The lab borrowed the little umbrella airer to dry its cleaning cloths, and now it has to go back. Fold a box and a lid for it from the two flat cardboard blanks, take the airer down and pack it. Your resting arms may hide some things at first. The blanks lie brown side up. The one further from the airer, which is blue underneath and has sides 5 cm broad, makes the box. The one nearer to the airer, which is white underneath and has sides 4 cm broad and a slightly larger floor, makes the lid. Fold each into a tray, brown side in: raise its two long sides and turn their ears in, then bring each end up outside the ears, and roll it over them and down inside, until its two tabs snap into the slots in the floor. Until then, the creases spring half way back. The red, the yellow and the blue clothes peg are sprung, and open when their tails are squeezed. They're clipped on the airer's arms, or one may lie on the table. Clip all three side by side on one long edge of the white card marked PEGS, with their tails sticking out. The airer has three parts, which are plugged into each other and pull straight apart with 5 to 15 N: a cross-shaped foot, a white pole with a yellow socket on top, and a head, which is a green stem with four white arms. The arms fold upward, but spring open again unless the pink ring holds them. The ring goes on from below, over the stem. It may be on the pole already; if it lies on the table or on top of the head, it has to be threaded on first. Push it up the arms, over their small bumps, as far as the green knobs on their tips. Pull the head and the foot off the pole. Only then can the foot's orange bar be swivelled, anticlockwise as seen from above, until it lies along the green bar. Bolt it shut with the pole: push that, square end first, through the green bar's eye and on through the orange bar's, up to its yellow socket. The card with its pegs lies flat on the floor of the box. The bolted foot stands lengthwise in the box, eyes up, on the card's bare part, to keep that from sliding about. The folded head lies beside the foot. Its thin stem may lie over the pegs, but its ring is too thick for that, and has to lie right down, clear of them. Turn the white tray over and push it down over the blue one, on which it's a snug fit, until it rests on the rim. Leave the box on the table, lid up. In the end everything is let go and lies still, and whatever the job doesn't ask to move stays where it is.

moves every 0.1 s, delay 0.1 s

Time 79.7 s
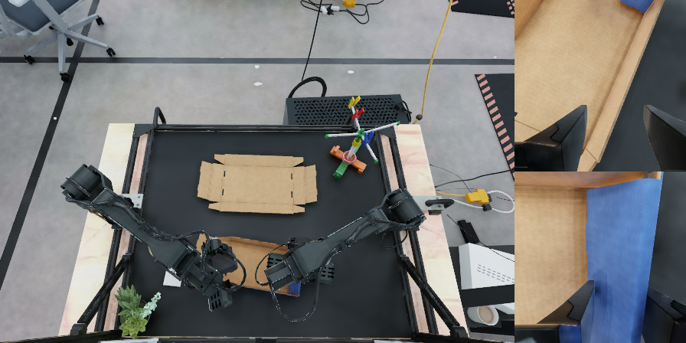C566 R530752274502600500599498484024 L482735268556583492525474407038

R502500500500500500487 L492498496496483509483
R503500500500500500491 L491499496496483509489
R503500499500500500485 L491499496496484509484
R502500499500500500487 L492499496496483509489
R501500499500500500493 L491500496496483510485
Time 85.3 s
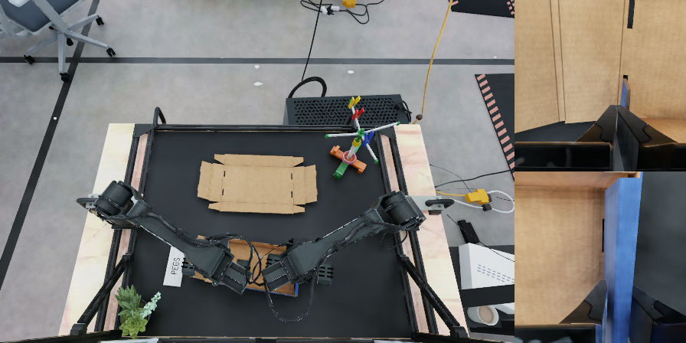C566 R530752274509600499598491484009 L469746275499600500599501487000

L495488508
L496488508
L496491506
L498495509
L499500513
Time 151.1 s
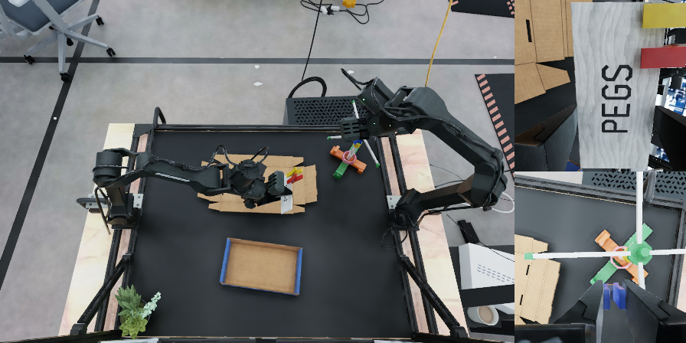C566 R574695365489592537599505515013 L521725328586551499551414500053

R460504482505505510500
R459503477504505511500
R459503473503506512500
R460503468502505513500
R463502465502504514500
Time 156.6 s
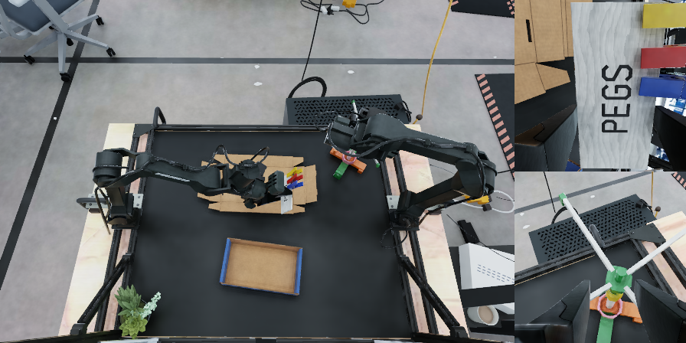C566 R580698370528568568592501461031 L521725328586551499551414500053

R503499501
hold
hold
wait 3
L501500499501500501490
L503502496503502503490
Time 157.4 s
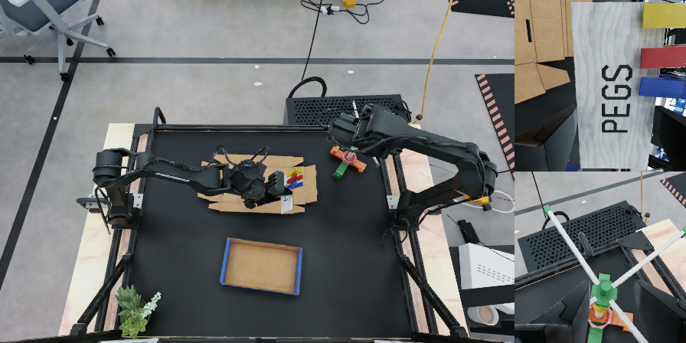C566 R583697371531567567591499459031 L521725328586551499551414500053

L505502490506505504490
L507505486510508506490
L508507481513511509490
L509507477515514510490
L507507474517517511490
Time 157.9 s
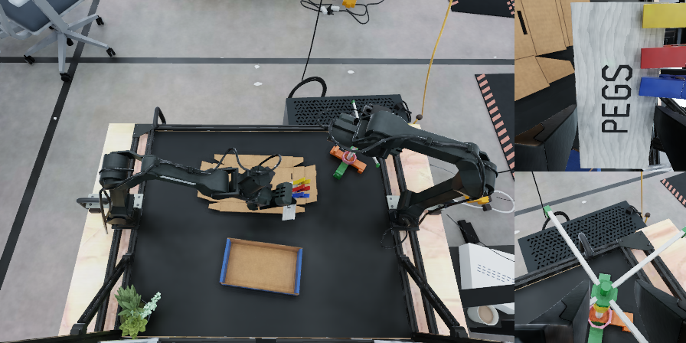C566 R583697371531567567591499459031 L524727321580560496558421480053

L505509471518519512490
L503508469519521513490
L500507467520523513490
L497506466520525513490
L493505466520527513490
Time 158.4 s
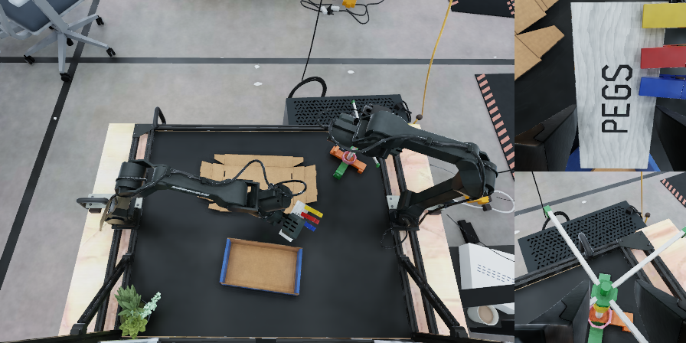C566 R583697371531567567591499459031 L526731306562578491557448436053

L489504467519528513490
L486503469518528512490
L483502471516527512490
L482501474515526511490
L482499477513525510490
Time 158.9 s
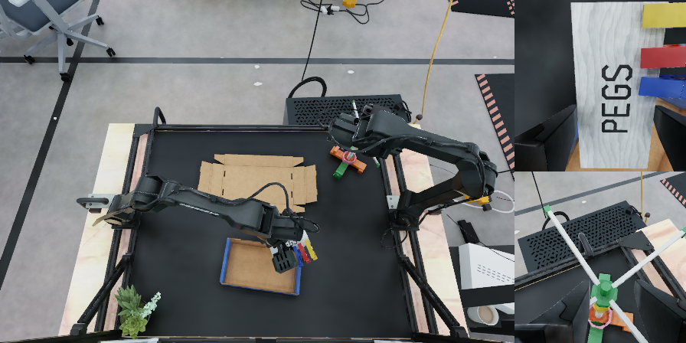C566 R583697371531567567591499459031 L519733290539592492525481405054

L482498481511523509490
L483498484509519508490
L486499488508516507490
L490499491506512505490
L494499495503507503490
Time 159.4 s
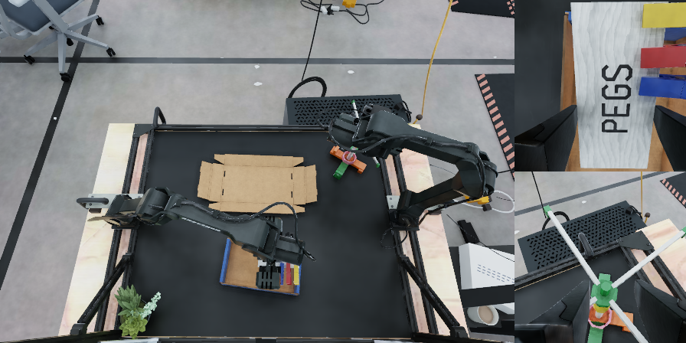C566 R583697371531567567591499459031 L511732282523597497491499400054

L498499498
hold
hold
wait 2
R501503502 L500506500
R501507503 L500512500500500502490
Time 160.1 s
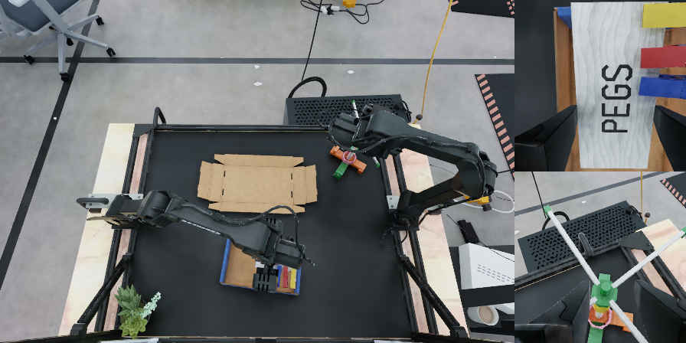C566 R583698371531567567591499459031 L510732281521598497487500401054

R501508504 L500516501
R501508504499500500500 L501515501501500502490
R502508505 L500515501501500503490
R501508504 L500514501
R501507504 L500515500500500502490
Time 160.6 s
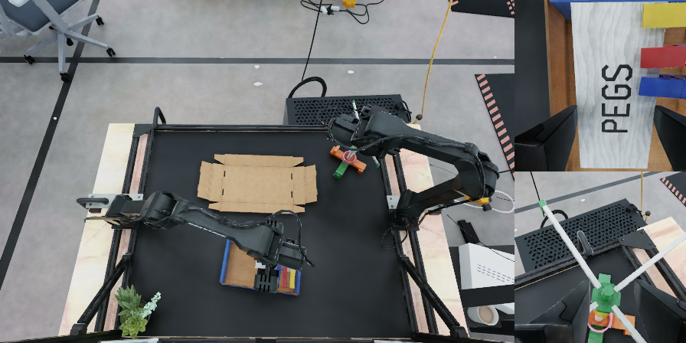C566 R583702373531568567591498459031 L510739281517599498487501401054

R501505503 L500512500
R501506502499501499500 L500511500500500502490
R500507502 L500513500
R500509502 L501514500500500502490
R500509502 L500515500
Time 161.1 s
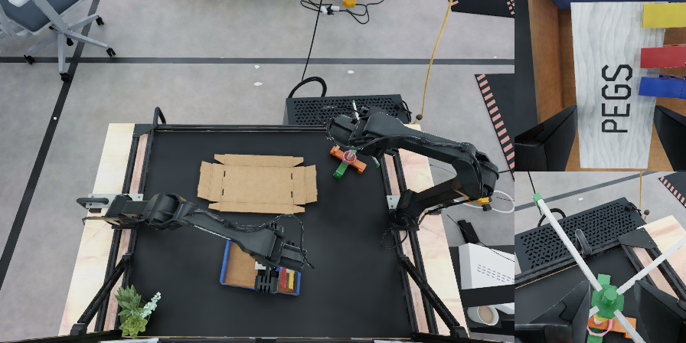C566 R584705375532568566591497458031 L510746281514599499487500401054

R501509502 L501514500500500501490
R501509502 L500515500501500502490
R500509502 L500515501
R500506501 L500511500
R500502500 L500505500
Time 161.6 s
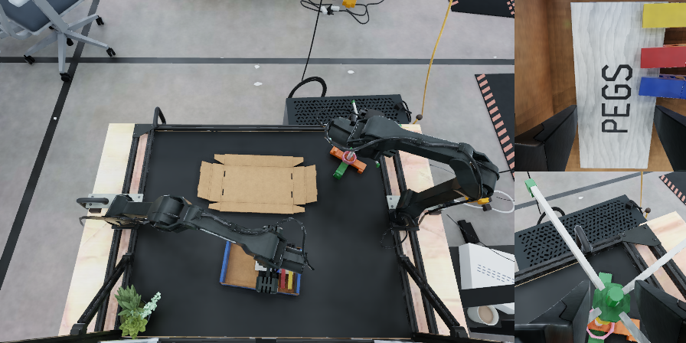C566 R584709376533568566591497458031 L510753281511599499488501401054

hold
R500500500500500500469 L500500500500500500514
R500500500500500500469 L500500500500500500509
R500500500500500501481 L500500500500500500507
R500500500500500501492
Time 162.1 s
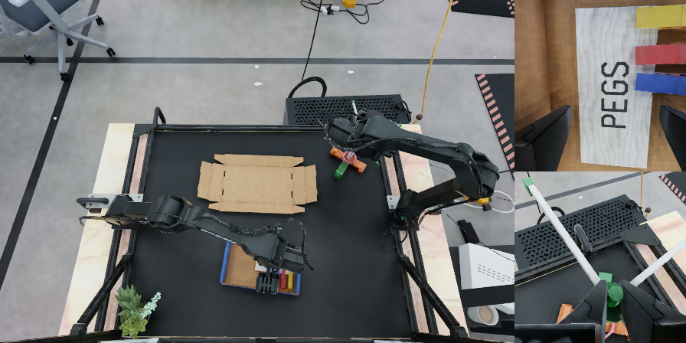C566 R584710376532568566591497458009 L510754281511599499488501401062

R500500500500500500492
R500500500500500500492
L500494500
L500488500
L501484500
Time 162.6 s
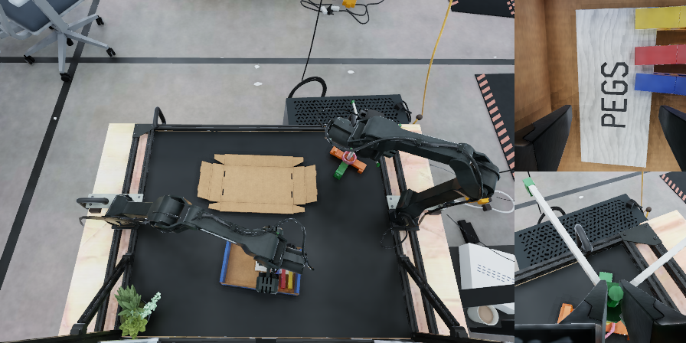C566 R584710376532568566591498458009 L510753281511599499488501401062

L500484500
L500485500
L500485500
L500486500
R499494500 L499489500
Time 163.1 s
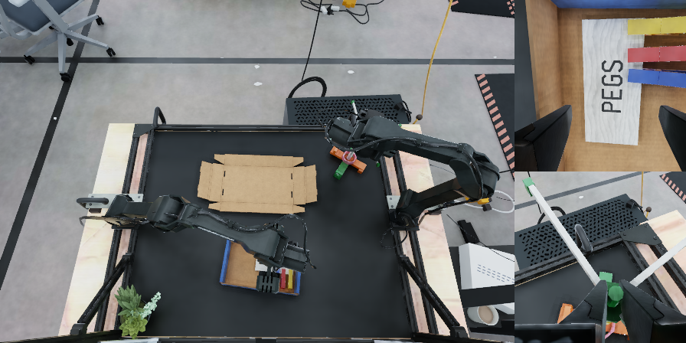C566 R584710376532568566591498458009 L510745281511599499488501401062

R499488500 L499490500499500499500
R498485500 L500490500
R498485499 L500490500499500498500
R498485500 L501489500
R498484500 L499491500500500498500
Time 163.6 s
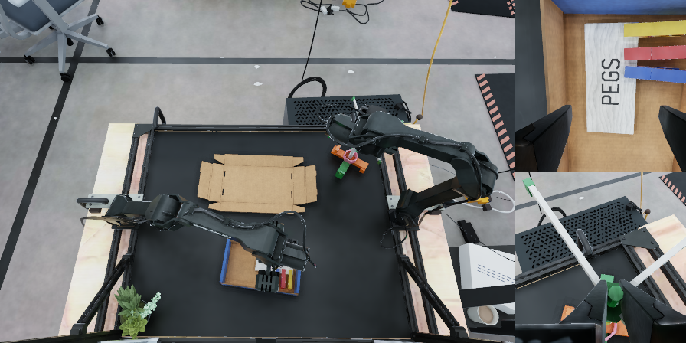C566 R583705376532568566591497458009 L510741281513599498488500401062

R498484500 L500489500
R499487499 L500492501500500498500
R495491499500494500492 L505497504497494497500
R490494498500488500492 L509502507495488496500
R491496499501489500492 L508502507495489497500
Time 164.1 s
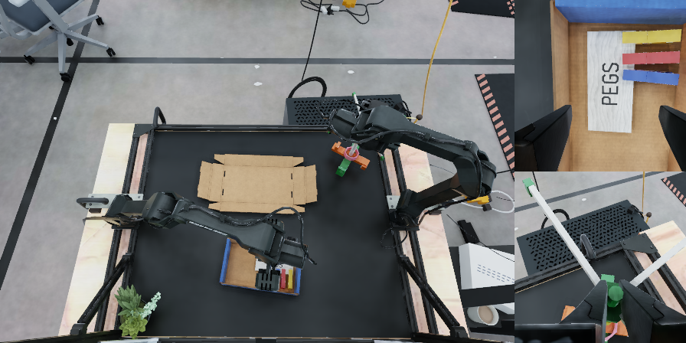C566 R582698375529568567593497463009 L511737282518598497492498400062

R491497498501490500492 L507501507495488497500
R489498497500490500492 L509502508495487497500
R491499498500492500492 L507502506496489498500
R491499498500492501492 L507502508495489497500
R489499497500490501492 L508502508494487496500
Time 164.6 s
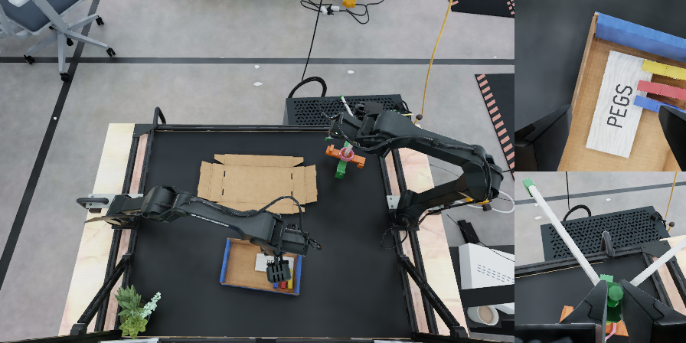C566 R577698374518568571598497478009 L516738286523597494512491401062

R491499497500491500492 L507501507495489497500
R491499498501492500492 L507501508495489498500
R489499497501490501492 L507502509494488497500
R491499497500492500492 L506501507495490497500
R491499497500492500492 L506501509494489497500
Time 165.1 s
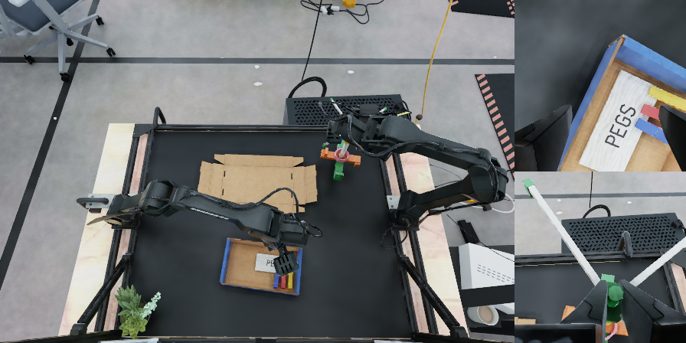C566 R572698373505569573600497495009 L519739291531595490532480408062

R489499498500491501492 L507500510493487497500
R490499498501492501492 L506501508495489498500
R490499497501491500492 L506501508494489497500
R489498497500490500492 L506501510493488496500
R491498498500492500492 L505501509494490497500
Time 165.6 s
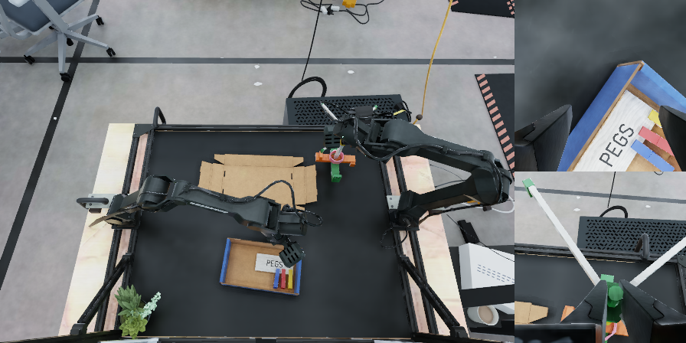C566 R567698372494569573599498510009 L522740295538592488548470417062

R491498497500492501492 L504500509494489498500
R489499497500490501492 L505500510493488497500
R491499498500492500492 L504500509494490497500
R491499498501492500492 L504499510493490497495
R489498497501491501492 L504499511492488497495
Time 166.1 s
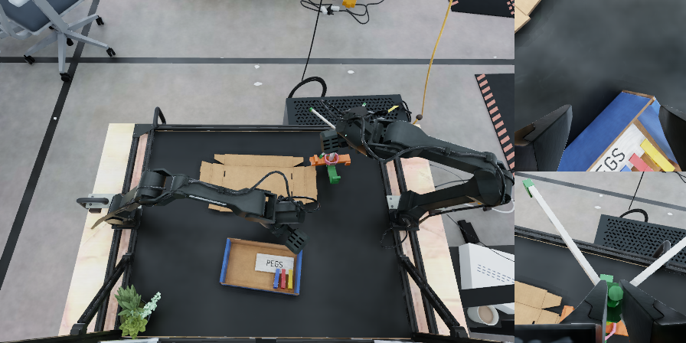C566 R562698371483569570597498525009 L525740300545588487561459432061

R491499497500492501492 L503500509494490498500
R491499497500492500492 L503501509494490498500
R489499497500490500492 L503500511492488497500
R491498498501492501492 L503500510493490497500
R491498497501491501492 L502499511493490497500
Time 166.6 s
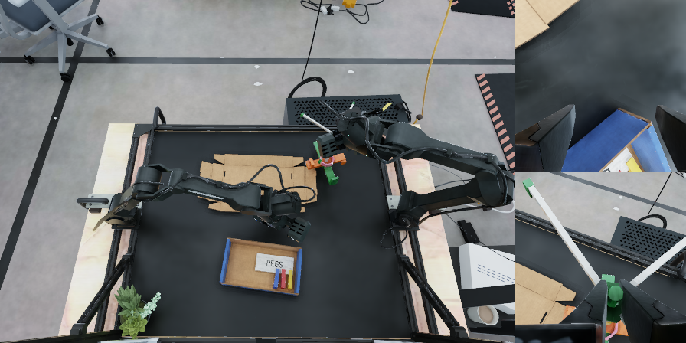C566 R557698369473569567592498540009 L527740306552584486571448452057

R489498496500490501492 L502499512492489497500
R491498497500492500492 L502499510493491497500
R491499498501492500492 L501499510492490497500
R489498497501490501492 L501498512491489497500
R491499497500492500492 L501498510493491497500
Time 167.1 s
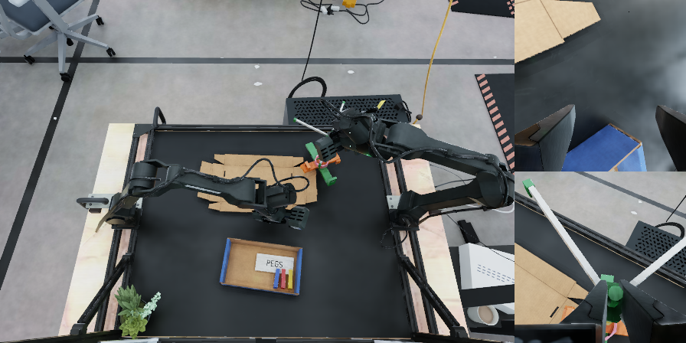C566 R553698368463569562585499553009 L527740311559580485574440470057

R491497497500492501492 L500499510493491497500
R489497497501491501492 L499498511491490496500
R491499497501492500492 L500498511492491497500
R491499497500492500492 L499499511492491498500
R489498497500490500492 L499498512491490497500
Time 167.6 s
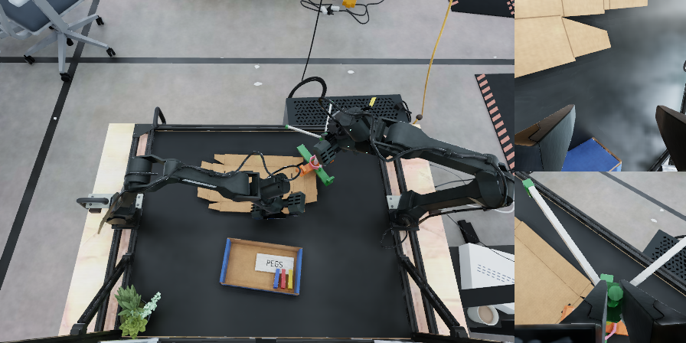C566 R548698366454569556576499565009 L528739317565574486574433493057

R490497497501491501492 L499499510492491497500
R491498498501492501492 L498498510492491497500
R490499497500491501492 L497497512491490496500
R491498497500492500492 L497497511492492497500
R490498497501491500492 L497498511491491497500
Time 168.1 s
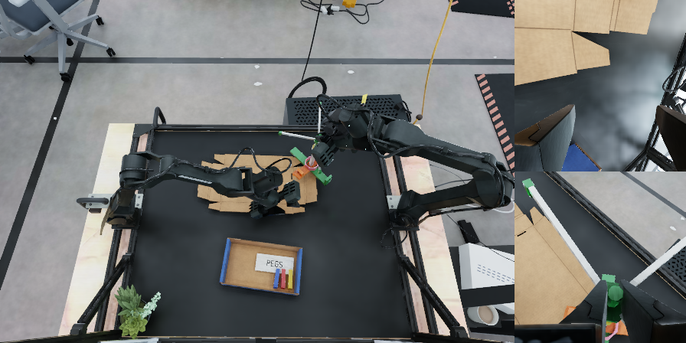C566 R543698365445569547565499576009 L527738322572568487570430515057

R489497497501490501492 L496497512490491496500
R491498497500492500492 L497498510491492497500
R491498497500492500492 L496497510491492497495
R490498497501491500492 L495497511490491496495
R491498497501491501492 L495497510491492496500
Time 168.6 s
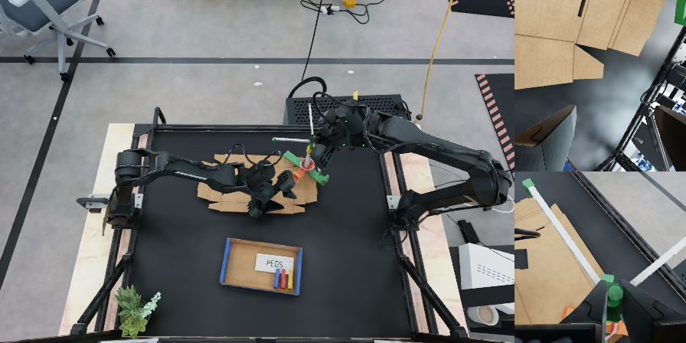C566 R539698363439569539553500585009 L525737328577562489562430535054

R490497497500492501492 L495497511491492497500
R489498497500491501492 L494496511490492496500
R491498497501492501492 L494496509491493496500
R491499497501491500492 L493496510491493496500
R490498497500491500492 L492496511490492496500
